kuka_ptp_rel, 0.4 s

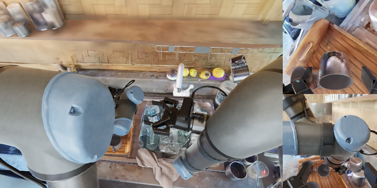R joints -52 -127 -138 75 127 -7, 393 39 286, 26 96 -15, 97 -26 0, 87. L joints -96 -117 -128 -32 132 -47, 441 296 101, 0 67 -74, 62 -58 -53, 79. Camera 70 1 870, 57 10 -82, 11 -99 -5

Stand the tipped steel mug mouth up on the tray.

R: GRIP(87.6)
L: PTP_REL {A1 1.00, A2 -2.63, A3 -2.10, A4 5.65, A5 0.08, A6 1.35}
L: GRIP(79.2)
